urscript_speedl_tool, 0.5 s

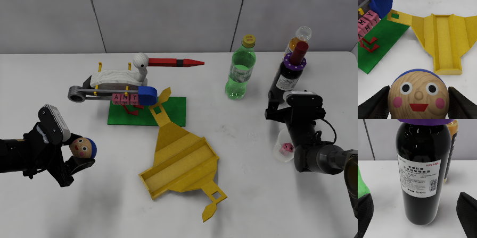R 289 768 468, -1 33 94, 100 1 1, 83. L -204 666 270, 57 74 35, 53 -1 -85, 55. Camera 879, 0 89 46, 100 0 0

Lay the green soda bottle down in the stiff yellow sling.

speedl(in_tool([0.041, -0.163, 0.065, 0.32, 0.23, -0.09]), a=5) # right
rq_move(39) # right
speedl(in_tool([0.000, 0.000, 0.000, 0.00, 0.00, 0.00]), a=5) # left
rq_move(143) # left
